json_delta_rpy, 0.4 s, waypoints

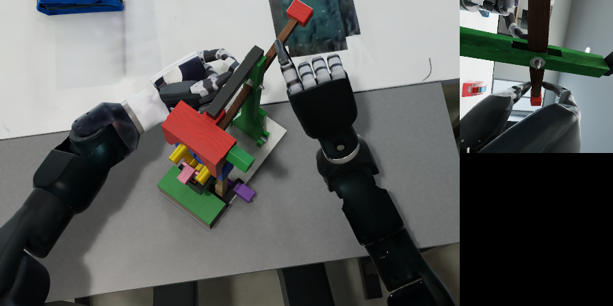R 546 -80 237, 94 31 12, -17 15 97, 16, tips 19 96 171, 20 132 188, 2 93 123, -16 98 125, -34 101 121. L 524 -16 222, -15 -76 63, 81 -46 -36, 15, tips 11 95 168, 13 132 179, 20 94 118, 37 92 111, 53 94 119. Camera 182 26 1018, 27 -3 -96, -11 -99 0

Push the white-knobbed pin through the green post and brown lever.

{"right": {"position": {"x": -0.1, "y": -1.9, "z": 1.9}, "rotation": {"roll": 0.1, "pitch": -0.2, "yaw": -0.3}, "grip": 0.00, "thumb": {"thumb_x": 0.1, "thumb_y": -0.4, "thumb_z": 0.2}, "index": {"index_x": -0.1, "index_y": -0.9, "index_z": -0.3}, "ring": {"ring_x": 0.0, "ring_y": 0.0, "ring_z": -0.2}}, "left": {"position": {"x": -0.4, "y": -0.5, "z": 1.1}, "rotation": {"roll": 0.3, "pitch": -0.3, "yaw": -0.2}, "grip": 0.00, "thumb": {"thumb_x": 0.0, "thumb_y": -0.4, "thumb_z": 0.1}, "index": {"index_x": 0.0, "index_y": -0.4, "index_z": -0.1}}}
